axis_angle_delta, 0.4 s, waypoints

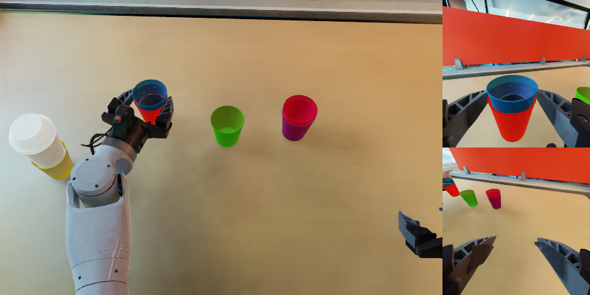R 350 -312 143, 77 20 -60, 25 -97 -1, 79. L 630 222 97, 95 -28 -14, -28 -96 0, 75. Camera 102 48 813, 49 2 -87, 3 -100 0

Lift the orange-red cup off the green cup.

left position: 0.1 0.4 -1.1; rotation: 0.17 -0.68 0.71 0.3; gripper: 3.4
